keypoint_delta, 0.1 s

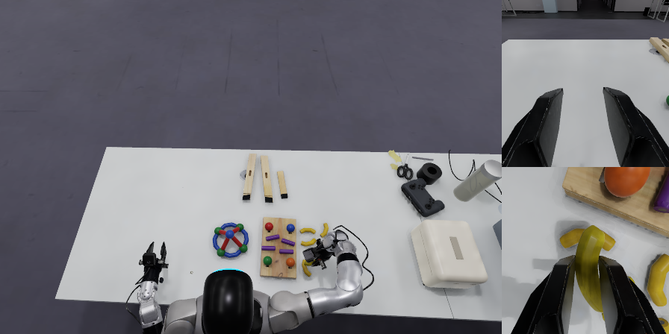R 224 1117 301, -31 94 -16, -29 7 95, 17. L -325 1049 343, -1 17 99, 100 -1 1, 33. Camera 1184, 0 84 54, 100 0 0

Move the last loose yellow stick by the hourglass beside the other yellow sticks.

R521512500497501520508499488 L500500500504500500495500499
